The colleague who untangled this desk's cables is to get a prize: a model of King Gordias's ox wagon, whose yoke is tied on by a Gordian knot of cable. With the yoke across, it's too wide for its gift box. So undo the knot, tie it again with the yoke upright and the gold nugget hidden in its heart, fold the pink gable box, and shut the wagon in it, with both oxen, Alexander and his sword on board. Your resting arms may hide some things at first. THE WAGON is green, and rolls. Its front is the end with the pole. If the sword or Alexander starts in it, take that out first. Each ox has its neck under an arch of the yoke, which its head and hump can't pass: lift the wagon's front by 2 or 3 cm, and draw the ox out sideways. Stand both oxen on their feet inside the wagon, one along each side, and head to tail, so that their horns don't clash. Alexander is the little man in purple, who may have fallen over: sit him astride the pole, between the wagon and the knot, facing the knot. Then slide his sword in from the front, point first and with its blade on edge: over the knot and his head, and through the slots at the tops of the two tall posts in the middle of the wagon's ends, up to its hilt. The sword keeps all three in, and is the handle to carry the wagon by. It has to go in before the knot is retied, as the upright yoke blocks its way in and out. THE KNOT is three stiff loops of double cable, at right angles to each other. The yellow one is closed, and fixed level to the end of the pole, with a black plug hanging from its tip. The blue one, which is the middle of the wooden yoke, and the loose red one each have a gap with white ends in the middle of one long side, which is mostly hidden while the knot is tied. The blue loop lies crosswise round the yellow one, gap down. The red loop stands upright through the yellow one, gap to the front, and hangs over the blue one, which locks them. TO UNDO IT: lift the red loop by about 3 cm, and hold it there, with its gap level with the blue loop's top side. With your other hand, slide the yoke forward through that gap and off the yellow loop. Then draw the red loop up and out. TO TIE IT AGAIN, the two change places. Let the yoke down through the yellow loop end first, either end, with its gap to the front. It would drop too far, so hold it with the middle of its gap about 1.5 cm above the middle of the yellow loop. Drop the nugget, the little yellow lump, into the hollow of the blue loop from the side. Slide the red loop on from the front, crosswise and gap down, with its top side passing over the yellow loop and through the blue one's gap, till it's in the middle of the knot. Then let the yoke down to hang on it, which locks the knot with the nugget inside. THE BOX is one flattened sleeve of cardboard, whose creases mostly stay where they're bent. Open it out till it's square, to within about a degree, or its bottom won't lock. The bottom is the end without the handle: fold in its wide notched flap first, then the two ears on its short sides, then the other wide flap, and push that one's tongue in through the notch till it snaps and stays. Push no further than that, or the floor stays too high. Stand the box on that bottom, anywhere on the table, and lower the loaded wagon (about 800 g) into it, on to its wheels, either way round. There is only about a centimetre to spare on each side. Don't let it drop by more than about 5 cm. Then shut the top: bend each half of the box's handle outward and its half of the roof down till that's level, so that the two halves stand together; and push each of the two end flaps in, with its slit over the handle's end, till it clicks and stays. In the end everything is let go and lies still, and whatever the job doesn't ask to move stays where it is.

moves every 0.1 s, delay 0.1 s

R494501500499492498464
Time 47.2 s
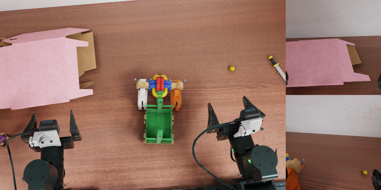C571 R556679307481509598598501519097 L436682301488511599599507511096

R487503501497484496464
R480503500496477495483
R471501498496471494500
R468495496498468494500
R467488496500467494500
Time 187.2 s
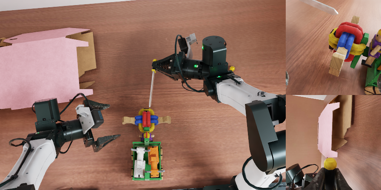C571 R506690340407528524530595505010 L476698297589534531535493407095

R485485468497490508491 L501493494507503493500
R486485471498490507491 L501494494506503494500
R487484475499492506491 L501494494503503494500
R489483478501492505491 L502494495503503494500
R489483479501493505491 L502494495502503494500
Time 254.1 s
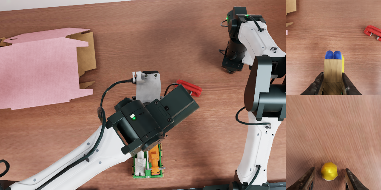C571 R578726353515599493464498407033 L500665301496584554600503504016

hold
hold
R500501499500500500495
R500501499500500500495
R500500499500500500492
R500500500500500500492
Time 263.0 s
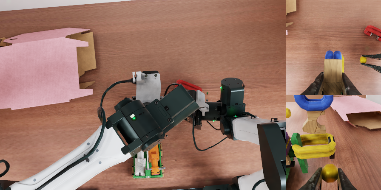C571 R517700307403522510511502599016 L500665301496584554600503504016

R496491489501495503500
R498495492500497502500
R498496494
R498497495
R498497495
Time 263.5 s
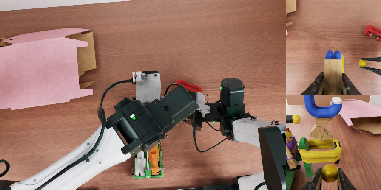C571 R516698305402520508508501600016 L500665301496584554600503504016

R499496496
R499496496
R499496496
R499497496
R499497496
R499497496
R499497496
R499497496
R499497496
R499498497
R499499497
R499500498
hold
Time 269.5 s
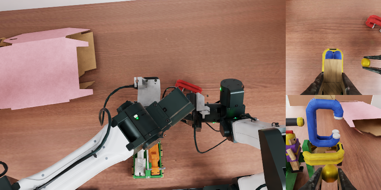C571 R516697304402519506507501600016 L501676301498587549600501503016

hold
hold
hold
hold
L500498499503500499508
L500497497505501498500
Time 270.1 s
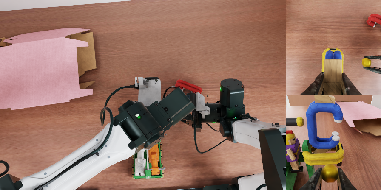C571 R516697304402519506507501600016 L501676301498587549600501503016

L499503497505500498500
L498507497505499498500
L497509497505499499500
L496510497504499500500
L497513496503499501500
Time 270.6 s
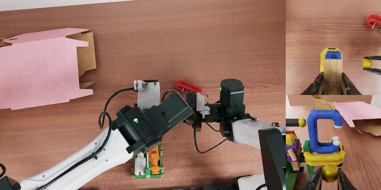C571 R516697304402519506507501600016 L501679301499586551600499503016

L498514496
L499512496
L498510498502500501500
L498510499500500502500
L498511499
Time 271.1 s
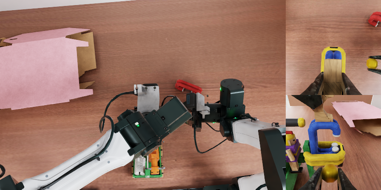C571 R516697304402519506507501600016 L501683300499585552600500503016

L498511499499500502500
L498511499
L498510499
L498510499
L499510499
L499508499
L498507498
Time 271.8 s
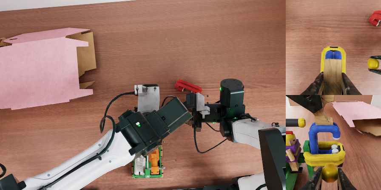C571 R516697304402519506507501600016 L501684300498586552600501503016

L498507498
L498507499
L498506499
L498506498
L499506498
L499506498
L498506499
L498506499
L498506499
L499506498
L499506498
L498506499
L498506499
L498506499
L499506498
L499506498
L498506498
L498506499
L498506499
L498506499
L498506498
L499506498
L498506498
L498506499
L498509499
L498512498
L499512498
L498509499
L498507499
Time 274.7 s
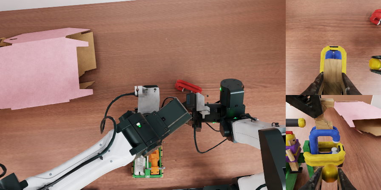C571 R516697304402519506507501600016 L501686300498586551600501503016

L498507499
L498507498
L498506498
L498506498
L498506499
L498506499
L498506498
L499506498
L498506499
L498506499
L498506499
L499506498
L499506498
L498506499
L498506499
L498506499
L498506498
L498506498
L498506499
L498506499
L498506499
L498506498
L499506498
L498505499
L498504499
L498504499
R492505500499501500500 L499501499
R486510500498503499500 L500499500500500500500
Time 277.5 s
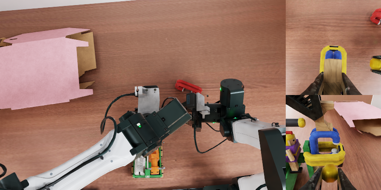C571 R515696305402518506506495600016 L501686300498586551600501503016

R486517499491504498500 L500498500
R488519501487506497500
R490515504489507498500
R490513504490507498500
R492514504490506498500
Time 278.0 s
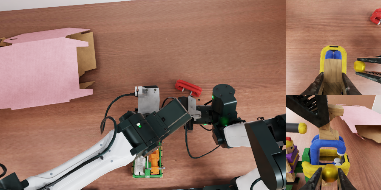C571 R509698303402517506506496600016 L501686300498586551600501503016

R493513504491506498500
R497508504493505498500
R499504503495504499500
R501501503497503499500 L501498501
R501501503498502499500 L501498501
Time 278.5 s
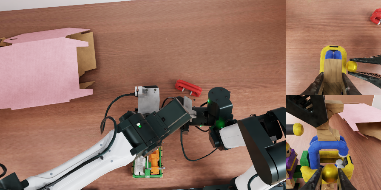C571 R507699303402517507507500600016 L501686300498586551600501503016

R500501503498502499500 L501498501
R500500503 L501498501
R500500503 L501498501
R500500503 L501498501
R500501503 L501498500
R500501503 L501498500
R500501503 L501498501
R500501503 L501498501
R500501503 L501498501
R500501503 L501498501
R500501503 L501498501
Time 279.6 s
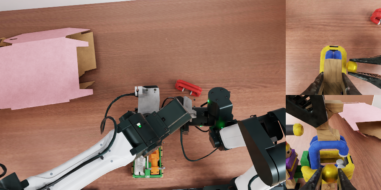C571 R507699303402518507508502600016 L501686300498586551600501503016

R500500503 L501498501
R500500502
hold
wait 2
R499498501501500501500
R498497501
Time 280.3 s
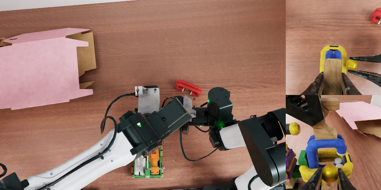C571 R507699303402518508509502600016 L501686300498586551600501503016

R499498501
hold
hold
hold
hold
hold
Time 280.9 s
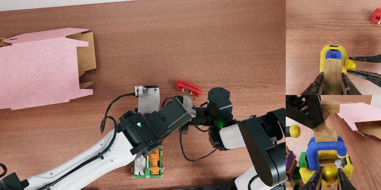C571 R507699303402518508509502600016 L501686300498586551600501503016

hold
hold
hold
R499500501500500501500
R499499500
R499502500
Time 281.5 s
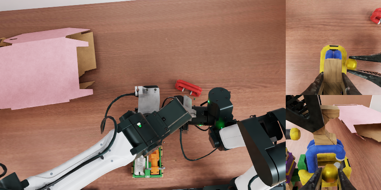C571 R507697304402516509509500600016 L501686300498586551600501502016

R499503499
R499503499
R500503499
R500503499
R499503499
R500503499
R500503499
R499503499
R499503499
R500503499
R500503499
R499503499
R499503499
R499503499
R499503499
R499503499
R500503499
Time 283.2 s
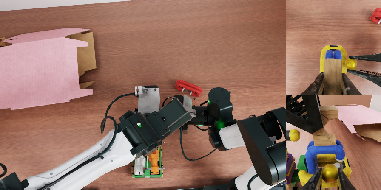C571 R507698304402516509509501600016 L501686300498586551600501502016

hold
hold
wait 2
R497502500
R494503501
R492503500
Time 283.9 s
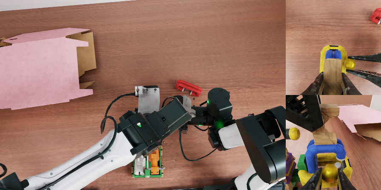C571 R506699303402516508508501600016 L501686300498586551600501502016

R491501502
R493499503
R492499504
R491499504
R491499504
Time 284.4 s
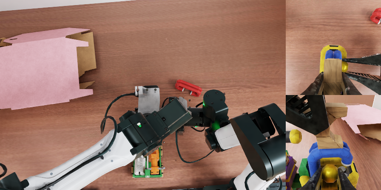C571 R503699302402516507508501600016 L501686300498586551600501502016

R494500504
R495500503
R496500503
R497500503
R497500503
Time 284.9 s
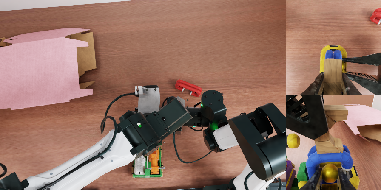C571 R502699303402516508508502600016 L501686300498586551600501502016

R497500503
R497500503
R497500503
R497501503
R497500503
R498501503
R498501502
R498501502
R498501502
R498501502
R498501502
R498501502
R499501502
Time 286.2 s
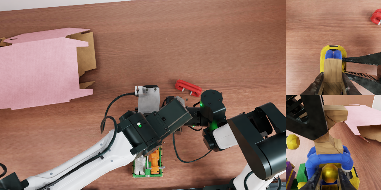C571 R502698303402516508508501600016 L501686300498586552600501503016

hold
hold
hold
R500501501500501499514
R500501501500501499505
hold
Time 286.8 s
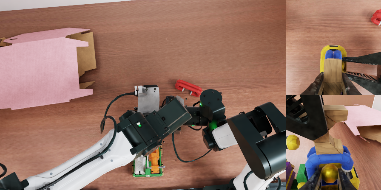C571 R501698303402516507508501600017 L501686300497586552600501503016

hold
hold
hold
hold
hold
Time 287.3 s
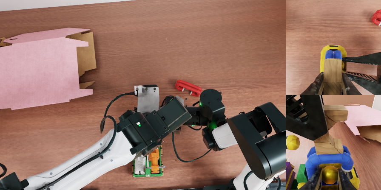C571 R501698303402516507508501600017 L501686301497586552600501503016

hold
R509498500
R516497499
R521496499
R519497498
